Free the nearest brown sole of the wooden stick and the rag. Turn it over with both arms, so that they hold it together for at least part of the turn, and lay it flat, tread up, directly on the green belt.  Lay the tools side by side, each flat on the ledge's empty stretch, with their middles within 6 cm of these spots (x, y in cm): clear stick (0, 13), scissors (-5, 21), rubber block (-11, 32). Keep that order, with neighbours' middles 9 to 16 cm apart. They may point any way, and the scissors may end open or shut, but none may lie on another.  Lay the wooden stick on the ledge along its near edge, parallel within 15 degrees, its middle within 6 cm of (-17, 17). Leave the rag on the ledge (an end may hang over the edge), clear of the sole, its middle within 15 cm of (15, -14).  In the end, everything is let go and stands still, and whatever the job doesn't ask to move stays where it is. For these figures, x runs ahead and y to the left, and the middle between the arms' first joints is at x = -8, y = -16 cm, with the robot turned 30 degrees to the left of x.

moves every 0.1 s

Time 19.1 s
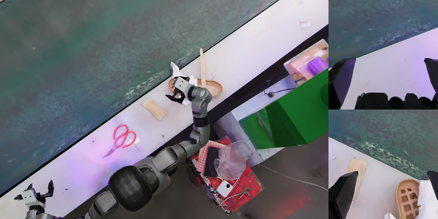C582 R502833321427560533545505589081e534822263 L367838217489561579598493519082e412825173

R498502499 L510503508500504500500
R496504497500501500500 L520506515500509500500
R494506495 L529508522501513500500
R493507494500502499500e505499492 L533509525501514500500
R493507495e506498492 L534509526501514500500e506501495
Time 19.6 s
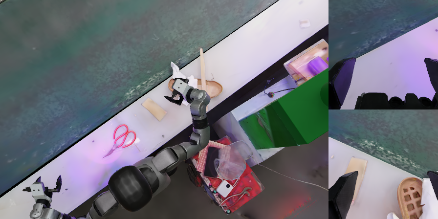C582 R501836320429561535548505588081e535823261 L376842224500561580600493505082e413828173

R489508492499501500500 L535509526501514500493e505499494
R487507493 L537508527502515500493
R488510491499501499500 L536506528503515500500
R488510492500502499500 L536507526502514500500
R488511491 L536508525501513500500
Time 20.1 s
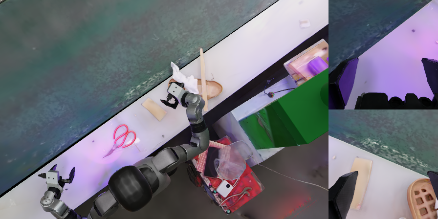C582 R496840317431562537550505586081e535826258 L391846235516560578599494484076e415829173

R489512491499502499500 L537508524501513500500
R490512492 L537508524501512500494
R490513492499502498500 L538508523501512500494
R490513492 L538508523500511500500
R491513492500502498500 L537508522500511501500
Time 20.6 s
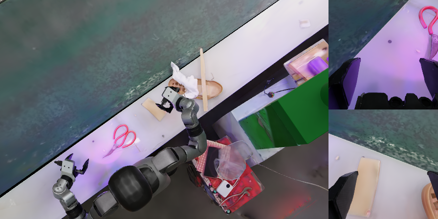C582 R491845313432563537552505585081e533830255 L406849245529559575594495467070e415833177

R491513492500502497500 L538508521500510500500
R491513492500502497500 L538509520500509500500
R491513491500503497500 L538509521499509501494
R491513491500503498500 L538509521499509501494
R491513491500503498500 L539509520499509501500
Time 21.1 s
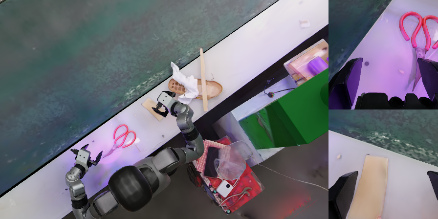C582 R487851310435565540556504583081e531834252 L422853254538560570589497455065e414837184

R491512491499502497500 L540509519499509501500
R491512490499502497500 L540509519499509502500
R491511490499502497500 L539509518498508501500
R492510491500502498500 L538509518498508501494
R493508493500502498500 L535509516498507502494
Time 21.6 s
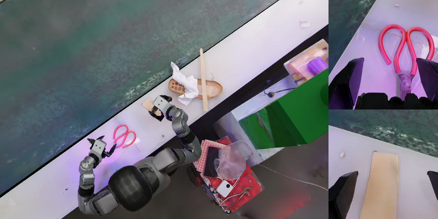C582 R484855306439568541559503581081e528836249 L437856263544562565584498445061e414841196

R494507494 L530508513498506502500
R495506495500501499500 L525507510498505501500
R496504496 L518504508499504501500
R497503496500501499500 L515503507500503501500
R498503497 L513502507
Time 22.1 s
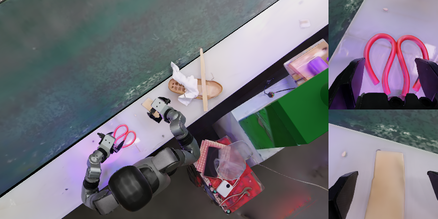C582 R482857305441568543560503580081e527838248 L446858267547564561581498441059e416843203

R498503497 L513501507501503501500
R498502497 L511500506501503501500
R498502497 L511499506
R497502497499500499500 L511499506500502500500
R498503497 L511499506500503501500
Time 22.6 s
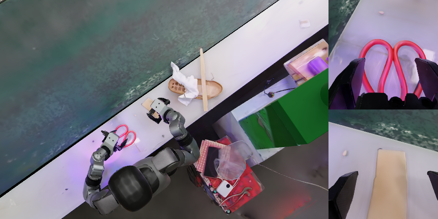C582 R482858304441569542561503579081e527838248 L449859269547565560580498439059e418843206

R498502498 L509500504
R498501499 L507499503
R498501499 L505498502
L504497502
L504496502
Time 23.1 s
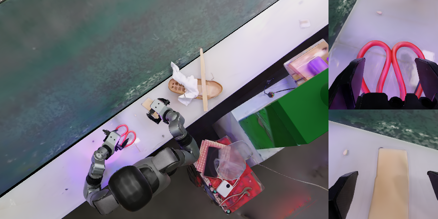C582 R482858304442569542561503579081e526838248 L450860269547566559579498439059e418843208

L504497502
L503497502
L502498501
L501499501
hold
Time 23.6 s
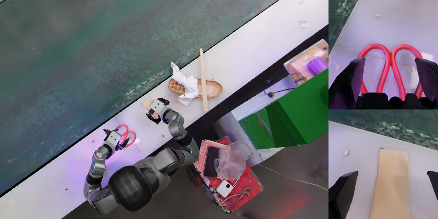C582 R481858304442569542561503579081e526838248 L451859269548565559578499438059e418843208

hold
R500502500500501499491 L501502500500500500484
R500505500499501498491 L501506500499500501484
R500507500498500497495 L501508500497500502491
R501505500 L501508499497499501500
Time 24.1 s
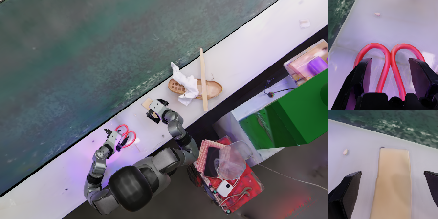C582 R481860304443571542561502579073e526839248 L451861270547566558578499438043e418843209

R502506500498500497500 L501508499497499502500
R502507501498501497500 L501509499497499502500
R501508501498501497500 L501509499496500502500
R502509501497501497500 L500509500496500503500
R502509500497500496500 L500509500496499503500
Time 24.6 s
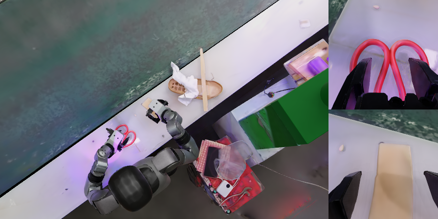C582 R481863304446574540562503579073e525839249 L452864269545570556578500438043e419844210

R502508500497500496500 L500509499496499502500
R501508500 L499509499
R501509500 L499509500
R501508501 L499508500
R501508500 L499509499
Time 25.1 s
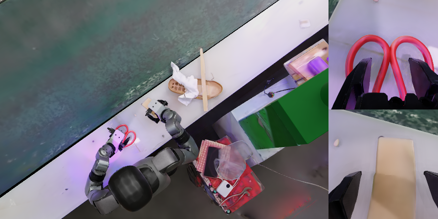C582 R481866304448576538562503579073e525839250 L452867269544572554579499438043e420844210

R502508500 L500509499
R501508500 L500509500
R501508501 L500509500
R500500500 L500500500
R500500500 L500500500500500500500
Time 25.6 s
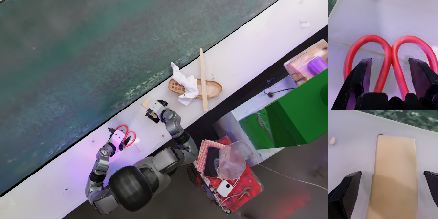C582 R481868304448576538561503579073e525839249 L452868270544571555578500438043e420844209

hold
hold
R500501500500500500460 L500502499499500500460
R501501500501500500460 L500502499498499500460
R501501500501500500472 L499502499498499500473
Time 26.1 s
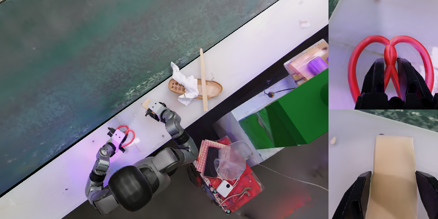C582 R481868304448576538561502579050e525839249 L452868270543571556579500438014e420844209

R501501500500500500481 L499503498498499500487
R501501500500501500481 L499502498498500500487
R501501500500501500482 L499502499498500500487
L499502499
hold
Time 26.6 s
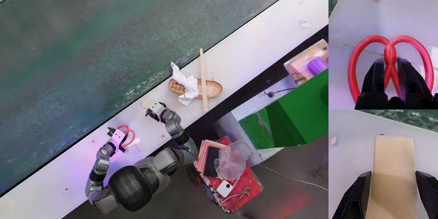C582 R481868304447576539561502579050e525839248 L452868270544571555578500438014e420844209

hold
hold
R501493500501500502490 L499488499502499498490
R501485500502500503490 L499476499505499495490
R494474496504499506490 L489471492511497492490
R486467492505497507490 L481472487516495490490
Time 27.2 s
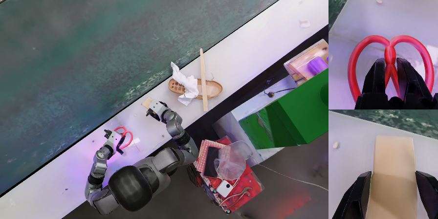C582 R481863304446573542562501578050e525839249 L449864267545568559581497442013e420844205

R486474492503496506490 L482478490515495493490
R482485488501495503490 L482481492516495494490
R477494484499494501490 L477488488515494495490
R471497481499492501490 L472493483514492495490
R471499479498492500490 L470490485514490496490
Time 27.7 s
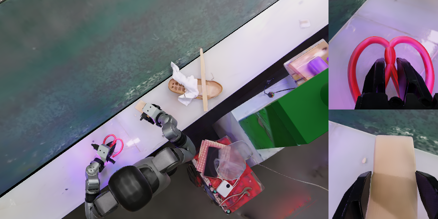C582 R472857299441571539557502582050e522840251 L438863259542554573588497452012e422842184

R470500478498492499490 L467491483512488496490
R472500479498492499490 L468490483511489497490
R471502477499490500490 L467489482509487498491
R478500482498493499490 L479490490507491500500
R474498480497493498490e502488527 L477490488505489500500
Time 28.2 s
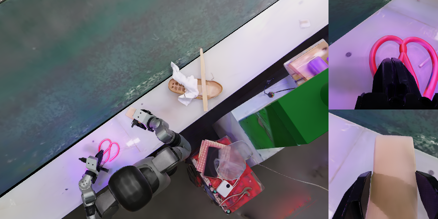C582 R462858293439572535550500587050e518842254 L426862251529546584595497469000e429838172

R500500500500500500490 L500500500500500500500
R500500500500500500490 L500500500500500500500
R501497505503502501490 L503500502
R493497500 L500499498
R496499497 L500497500
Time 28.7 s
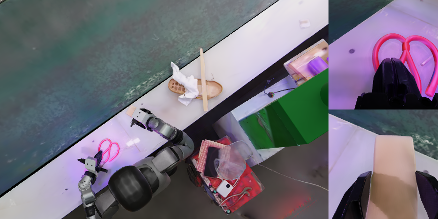C582 R463859294442572537551497586050e520840256 L425863250528546584595496470000e429838171

R496499497 L500497500
R496499497 L501497500
R496499497 L501497500
R497499497 L501497500
R498499498 L500497501
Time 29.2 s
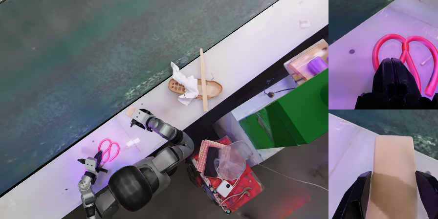C582 R462859294441572536550498586050e520840256 L425862250528546584595496470000e429838171

R498499499 L500498501
hold
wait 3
L505496502496502502514
L509493504492504504511
L514494505489505505524
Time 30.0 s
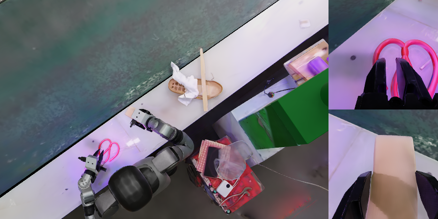C582 R462859293440572536550498587050e520840256 L426860252528550582595500468015e426838173

L515497504489504503516
L514499502490504502509
L512501500491503502500
L511502500491503502511
L510503500492503502511
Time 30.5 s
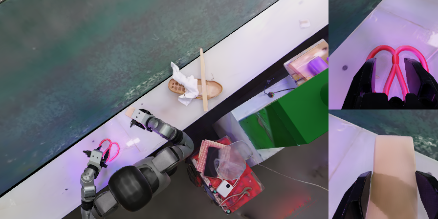C582 R462859293440572536550498587050e520840256 L430857254529561574593502462035e419839181

L510503500492503501506
L510504500493502501500
L507503500495501500500
L504504498496501500500
L502503499e495497501
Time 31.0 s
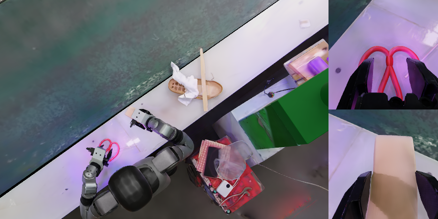C582 R462859293440572536550498587050e520840256 L433858254529566569592501460038e417840186

hold
L501501500
L500501500
hold
hold
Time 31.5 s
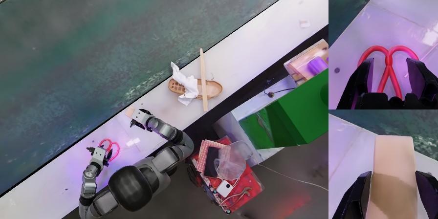C582 R462859293440572536550498587050e520840256 L433858254530567568592500460038e416840187

hold
hold
hold
L500503500499499501495
L500506500498498501495
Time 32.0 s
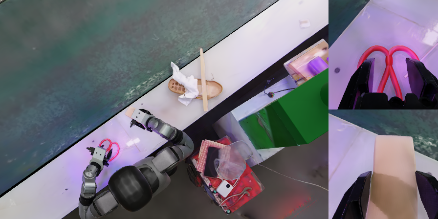C582 R462859293440572536550498587050e520840256 L433858254529567568592500460035e416840187

L501507499
L501508499497499501500
L500509499497499501500
L500508499497499501500
L500508500497499501500
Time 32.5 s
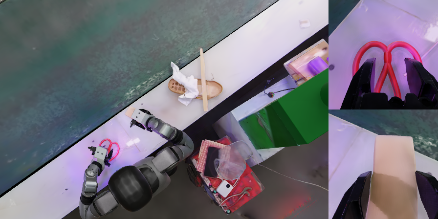C582 R462859293440572536550498587050e520840256 L434861254528570566592499461033e416840187

L500508500497498501500
L500507500498498501500e496497501
L500507499e495495497
L503508499
L503506501
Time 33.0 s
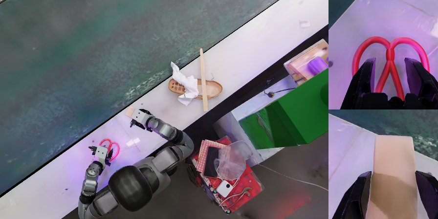C582 R462859293440572536550498587050e520840256 L433864254526571565593500463033e415839187

L502507500
L501508499
L500507499
L500507500
L500508500
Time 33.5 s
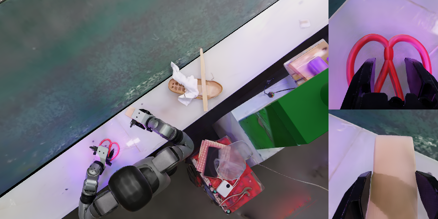C582 R462859293440572536550498587050e520840256 L434867254527571565593499462033e415839186

L500507499
L499507499
L500508499
L500508498
L500500500500500500500
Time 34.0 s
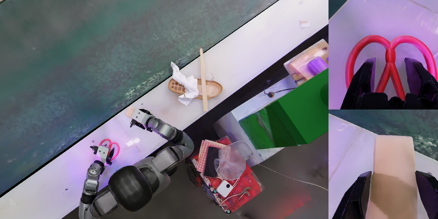C582 R462859293440572536550498587049e520840256 L434868255527569567593501462033e416839185

L500500500500500500500
hold
hold
L500501499497500500467
L500502499495499500467
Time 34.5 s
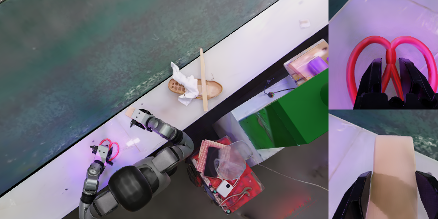C582 R462859293440572536550498587050e520840256 L434868256526570566593501462017e416839185

L500502498495499500482
L501502497497500500486
L501502497498500500486
L500501498499500500486
L500502498
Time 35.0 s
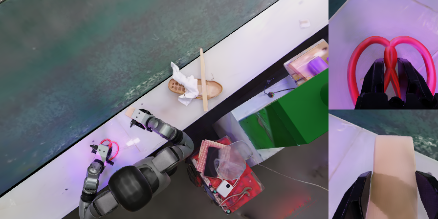C582 R462859293440572536550498587049e520840256 L434868256526571565593500463015e415839187

L501501498
L500501498
L500501498
hold
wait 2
R496497498499497500490 L500490500501500499490
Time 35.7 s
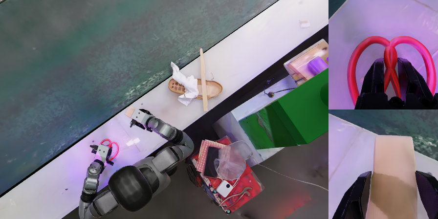C582 R462858293440572536550498587049e520839257 L434868255526572565593500463015e415839187

R492494497499493500490 L500479500503500498490
R486490493499488500490 L492469505505499496490
R484489491499486499490 L484461513507499494490
R487493491498488499490 L484470513506499495490
R488495490497489499490 L476483508503495496490
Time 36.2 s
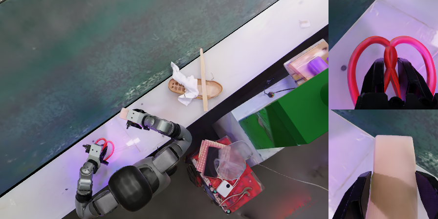C582 R455854291435572525534498594049e517836265 L429859256529569566593494464015e413838189

R486494490498488500490 L466494503500491498490
R486493491499488500490 L463495504500490499490e490489494
R484494490498487499490 L463494500502487500490e494490491
R480492489498486500490 L462493497503484500490
R485495491498489499490e498483518 L470491499504487501490
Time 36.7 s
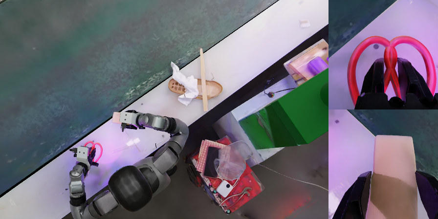C582 R448850287431572512515498599049e514832272 L415860253519572567598491482015e411835185

R485496490498488499490e499480518 L467490497503486503490
R480495486497486500490 L463491493503484503490
R482495489498489501490 L470493494502487503490
R482498489499489500490 L468492494503487504490
R478498489500487499490e486483516 L464492492503484504490
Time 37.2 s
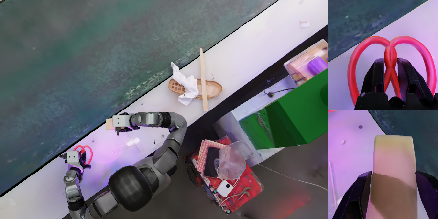C582 R440848280431572496494500600049e511826279 L404859249504573569600493502015e412834182

R482498495501491500490e490484514 L470492494503487503490
R480503489499490499490 L468491494503486504490
R473506482498487500490 L464492490502484504490
R477503489500490500490 L471493492502487504490e499496496
R479508492502492499490 L472493492502488503490e499496496
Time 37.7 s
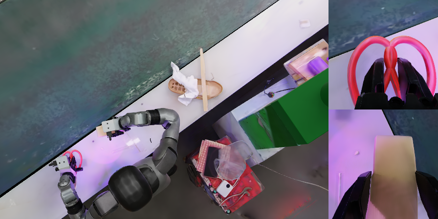C582 R430850273434573482476502597049e502822283 L392859243488574566598496522015e413834180

R475510488502490499490 L471493492503487503490
R473508487502490500490 L470492493503487504490
R473509487502490500490 L469493490502485504490
R471509485502489500490 L467493487502484503490
R474506488502490500490 L470493489502486503490
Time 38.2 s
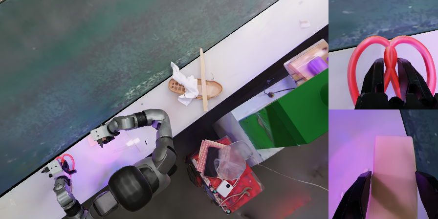C582 R419854263440574470458502591049e490822283 L382859238475574562592497540015e414834179

R474505488502489500490 L468493487502485504490
R471503484502487500490 L466493485502483504490
R476501488502491501490 L472493488502486504490e498497498
R477500489502491500490 L473502488502486504490e501498496
R476498487501489500490 L475510488503487503490
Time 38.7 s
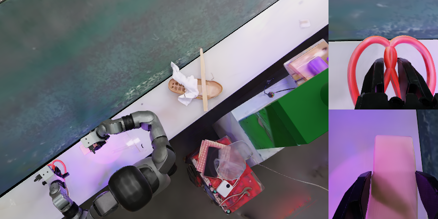C582 R409857254448575460442503581049e478819281 L372861231462575554581499558015e414834178

R478496489501490501490 L478509492503489503490
R483505495501493500490 L485508497502494503490
R485509495501494500490 L489507500502497504490
R484509494501494501490 L492507502502498504490
R486507498502495502490 L493505502502499504490
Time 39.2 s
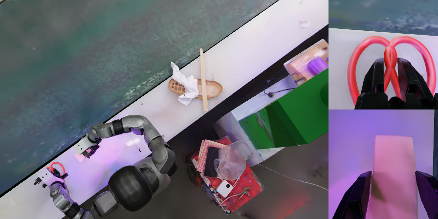C582 R403861248455576453432505573049e470818276 L369867229458575552577499564015e416835178

R489503501502497502490 L493501503502499504490
R492503503 L493498502502499503490
R494503504 L495498501
R495504503 L496498501
R496504502 L496497501
